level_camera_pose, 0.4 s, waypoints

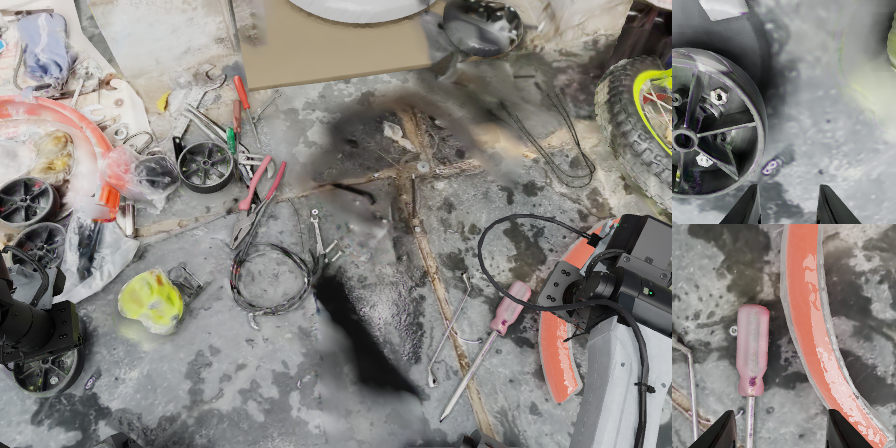R 334 687 184, 18 94 29, 84 0 -54, 42. L -421 766 135, 1 100 -1, 96 -1 30, 27. Camera 859, 0 91 40, 100 0 0
R584672296518594529584500446042 L395691284501600499596499530027

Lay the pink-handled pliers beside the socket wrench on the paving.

R584672296518594529584500446043 L423689317501600510600498506028
